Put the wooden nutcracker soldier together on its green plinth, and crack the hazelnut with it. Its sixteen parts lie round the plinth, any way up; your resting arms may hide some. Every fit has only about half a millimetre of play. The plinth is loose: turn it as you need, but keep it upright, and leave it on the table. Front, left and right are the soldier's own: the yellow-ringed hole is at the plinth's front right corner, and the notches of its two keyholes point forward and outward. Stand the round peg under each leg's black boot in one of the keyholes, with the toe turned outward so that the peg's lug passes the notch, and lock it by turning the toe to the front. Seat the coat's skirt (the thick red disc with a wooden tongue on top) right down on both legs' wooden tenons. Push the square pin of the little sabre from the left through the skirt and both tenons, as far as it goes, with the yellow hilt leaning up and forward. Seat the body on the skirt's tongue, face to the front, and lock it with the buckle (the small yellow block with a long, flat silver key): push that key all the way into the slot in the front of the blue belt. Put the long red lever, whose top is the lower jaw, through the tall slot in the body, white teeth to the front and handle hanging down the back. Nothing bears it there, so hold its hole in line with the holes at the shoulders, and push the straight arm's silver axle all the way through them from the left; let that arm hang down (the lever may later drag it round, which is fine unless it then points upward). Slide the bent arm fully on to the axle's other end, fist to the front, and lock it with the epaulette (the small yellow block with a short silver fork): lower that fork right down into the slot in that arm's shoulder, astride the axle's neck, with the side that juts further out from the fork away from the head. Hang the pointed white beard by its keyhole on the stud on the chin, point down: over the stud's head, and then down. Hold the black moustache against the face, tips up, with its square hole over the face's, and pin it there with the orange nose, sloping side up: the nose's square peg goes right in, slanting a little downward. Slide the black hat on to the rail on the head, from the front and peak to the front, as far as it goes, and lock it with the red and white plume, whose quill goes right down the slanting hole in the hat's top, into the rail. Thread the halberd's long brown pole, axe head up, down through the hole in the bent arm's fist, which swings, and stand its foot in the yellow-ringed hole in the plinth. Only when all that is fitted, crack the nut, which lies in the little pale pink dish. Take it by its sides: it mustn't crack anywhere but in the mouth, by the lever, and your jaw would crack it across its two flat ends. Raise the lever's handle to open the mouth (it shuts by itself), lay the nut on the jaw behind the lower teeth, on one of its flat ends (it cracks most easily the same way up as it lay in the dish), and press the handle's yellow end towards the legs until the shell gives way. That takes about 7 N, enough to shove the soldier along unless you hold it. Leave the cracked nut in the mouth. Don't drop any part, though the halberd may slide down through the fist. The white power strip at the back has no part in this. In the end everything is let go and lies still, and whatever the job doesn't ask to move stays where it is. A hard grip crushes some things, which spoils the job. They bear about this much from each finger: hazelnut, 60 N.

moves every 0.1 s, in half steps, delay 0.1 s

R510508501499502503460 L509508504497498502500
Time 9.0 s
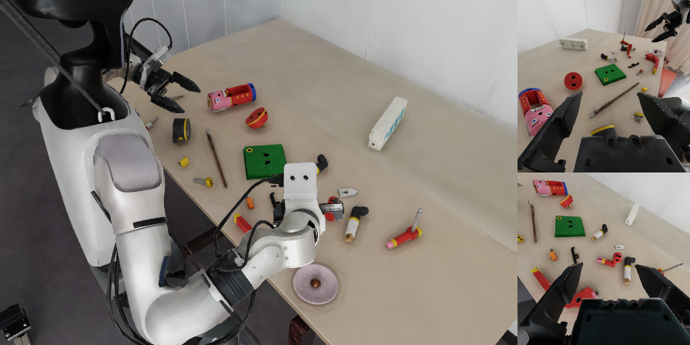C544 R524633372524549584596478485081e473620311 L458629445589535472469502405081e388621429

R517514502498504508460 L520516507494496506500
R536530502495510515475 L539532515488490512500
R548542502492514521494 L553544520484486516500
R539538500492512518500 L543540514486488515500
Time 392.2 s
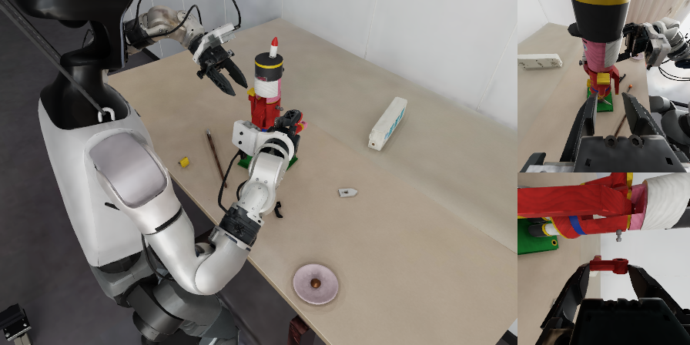C544 R517620413534518593514402514055e479634337 L487614433568550447439498420036e416598452

R493496516500504493490 L507490512508494493500
R492494514500502493490 L507492512507496496500
R488492512501500495490 L504492511504496495500
R488492512 L505492509
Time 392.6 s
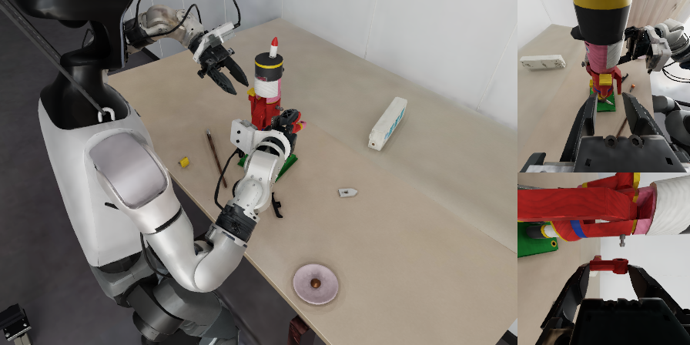C544 R516621416536518592512402514055e478635339 L488613434570550449440502420036e416598452

R491492508 L504494507
R494494506 L504494507
R496494505 L504496507
R496494505 L503498505
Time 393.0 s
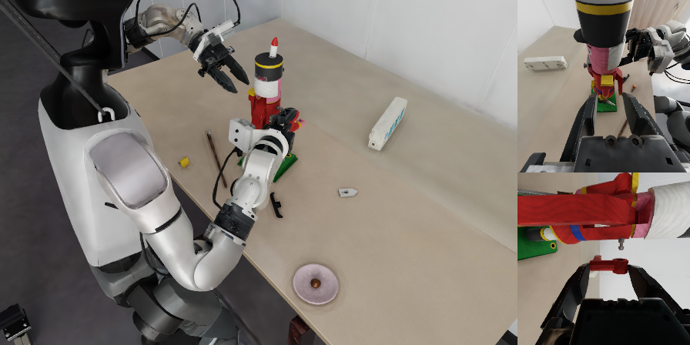C544 R515621416536517592512402514055e478635339 L488613434571550450441503419036e416598452

R496494505 L502498503
R496494505
R497496502
hold
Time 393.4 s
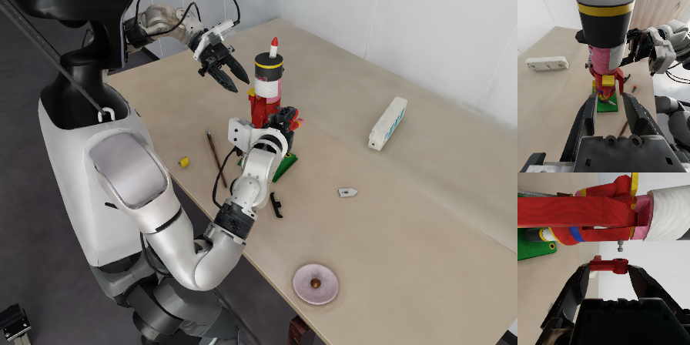C544 R515620416536517592511402514055e478635339 L488612435571550450441503419036e416598452

hold
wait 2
L505504497
L509506495
L514512492
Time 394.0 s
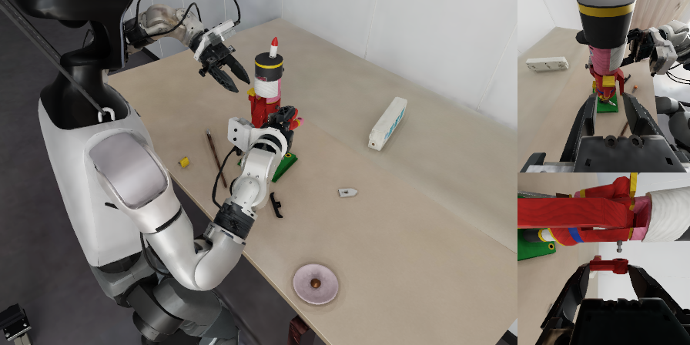C544 R515620417536516592510401513055e478635339 L489613434572549450442503419036e417599452

L516514491
L516514491
L512512493
L510512494
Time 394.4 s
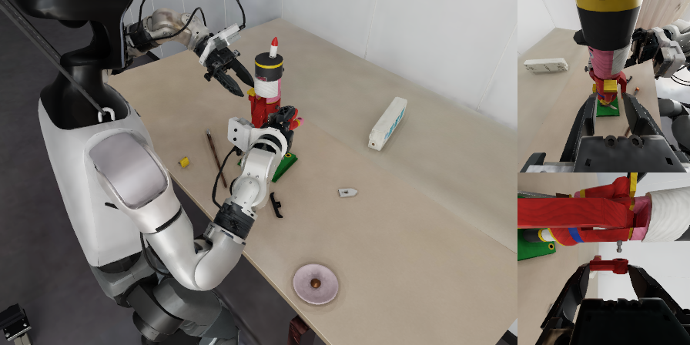C544 R515620417536516592510401513055e478635339 L492614433572549450441504419036e419600451

L510512494
L507508496
L506506494
L506508494
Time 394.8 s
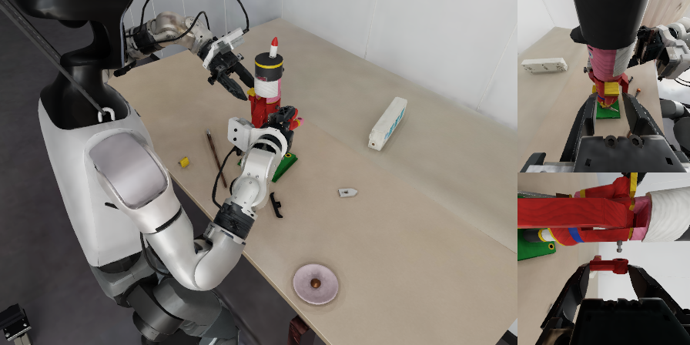C544 R515620416536516592511401513055e478635339 L494616432572549451442503419036e421601451

L504506495
L501504497
L499502498500500500474
L499502498500500500474
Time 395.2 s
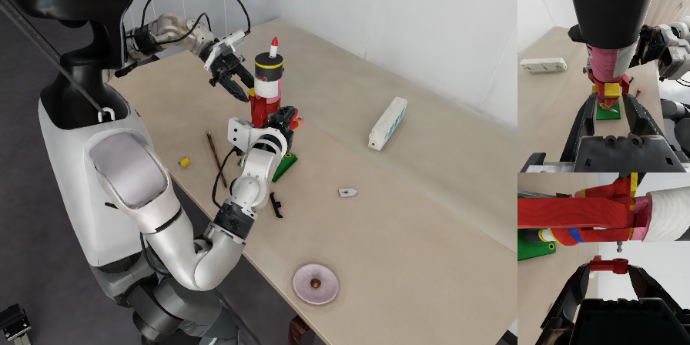C544 R515620416536516592511401513055e478635339 L494616431572549451442503419030e421601451

L499500498500502500485
L499500498501502502490
L499500498501502502490
L500500500500500500490
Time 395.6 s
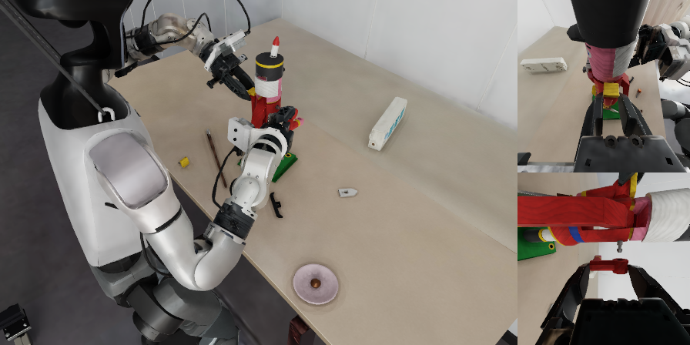C544 R515620416536516592511401513055e478635339 L494616432572549451442504419020e421601451

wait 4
R498500501
R497500502
R493502504498502501490
R491502505
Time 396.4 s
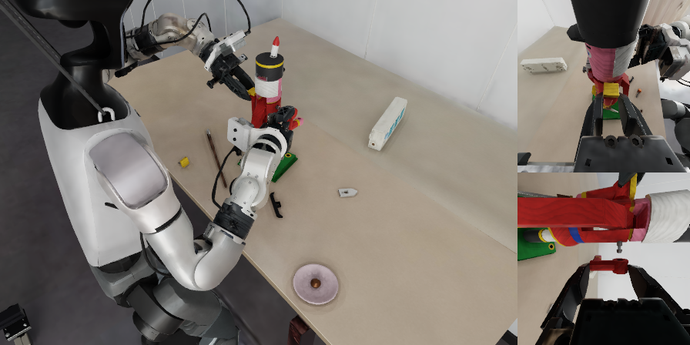C544 R514620417536516592510401513055e477635340 L494616431572549451442504419020e421601451

R491502505498504501490
R493504504
R497502502
hold
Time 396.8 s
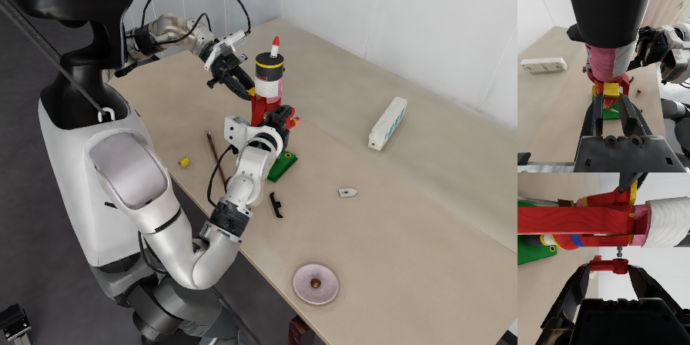C544 R513620417538517591511402514055e476636340 L494616432572549451442504419020e421601451

hold
hold
R499502503
hold
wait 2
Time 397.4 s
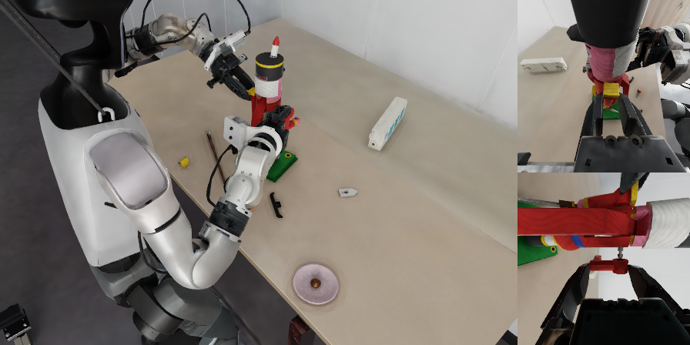C544 R513620417538517591511402514055e476636341 L494616432572549451442504419020e421601451

hold
hold
R503500501498500501490
hold
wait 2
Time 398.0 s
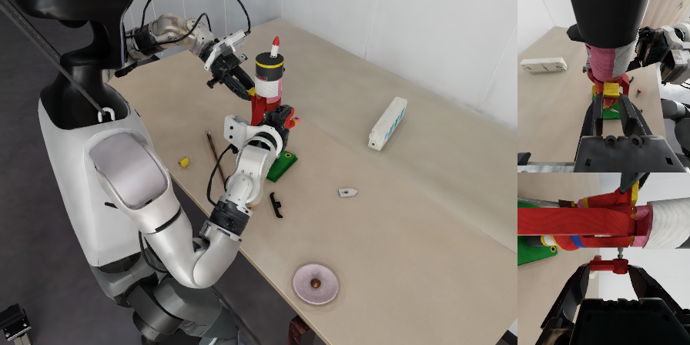C544 R513620418538518591511402515055e476636341 L494616432572549451442503419020e421601451

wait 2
R498500501
R497500502
R495498503
R493498504
R490498506
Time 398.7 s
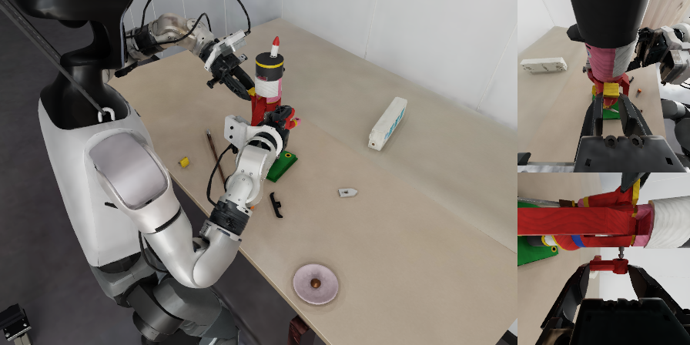C544 R513621418538518591512402515055e476636341 L494616432572549451442503419020e421601451

R491498508
R489498509
R487498510
R483498510
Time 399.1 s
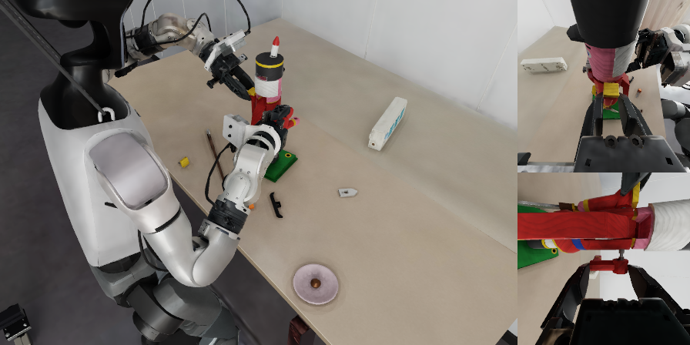C544 R512621418539518590512402514055e476636342 L494616432572549451442504419020e421601451

R479498512
R478498513
R481500511
R490500506
